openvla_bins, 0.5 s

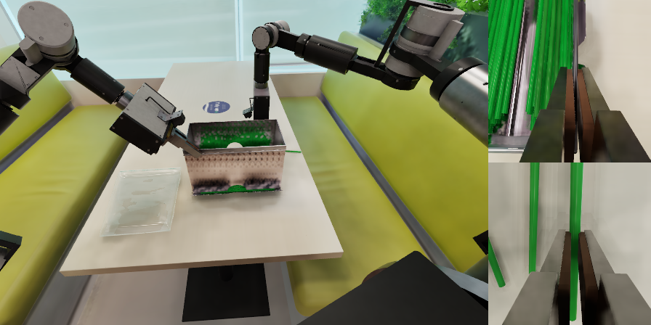R 52 -95 784, 1 78 63, 2 -63 78, 4. L -111 -26 528, 68 54 50, 6 63 -77, 2. Base. Head -27 40. Camera 469, -1 -77 -64

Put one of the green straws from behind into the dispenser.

125 113 116 128 127 127 0 128 128 128 128 128 128 0 128 128 128 128 128
